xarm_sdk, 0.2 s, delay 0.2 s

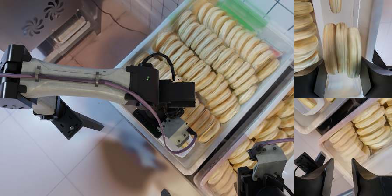R 245 -249 227, 25 33 -91, 79 -61 -1, 33. L 225 43 137, -5 -31 -95, -100 3 4, 53. Camera 149 -7 795, 15 15 -98, 70 -72 0
right.set_servo_cartesian([245.3, -249.4, 226.6, -179.3, -24.4, 51.9])
right.set_gripper_position(324)
left.set_servo_cartesian([225.0, 43.4, 137.3, 177.4, -17.9, -90.9])
left.set_gripper_position(518)

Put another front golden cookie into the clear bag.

right.set_gripper_position(336)
left.set_servo_cartesian([233.5, 37.9, 99.4, 179.4, -19.5, -91.6])
left.set_gripper_position(485)
